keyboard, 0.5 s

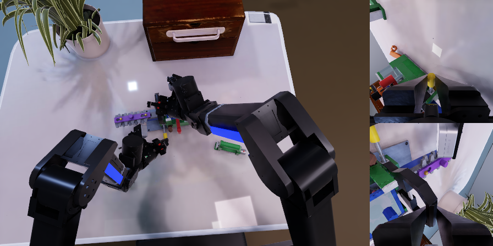R -105 619 260, -69 61 39, -69 -71 -11, 14. L -90 731 161, 51 61 60, -70 71 -12, 14. Camera 759, -2 95 30, 100 2 0

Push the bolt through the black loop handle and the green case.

R> x14 L> a2 r1 w12 x14
